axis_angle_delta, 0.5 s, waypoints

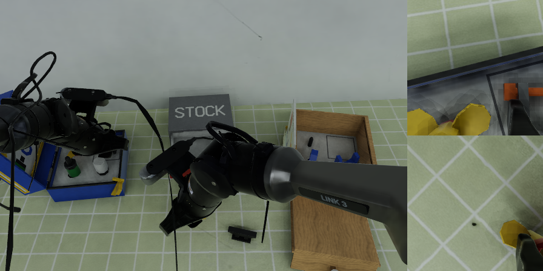R 330 82 44, 24 24 -94, 69 -72 0, 19. L 480 260 51, 49 -9 -87, -18 -98 0, 29. Camera 24 42 581, 67 2 -74, -1 -100 -4

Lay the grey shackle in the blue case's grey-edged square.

right position: 0.1 0.0 -0.4; rotation: -0.06 0.80 0.60 0.3; gripper: 1.7
left position: 0.0 0.0 0.0; gripper: 2.7
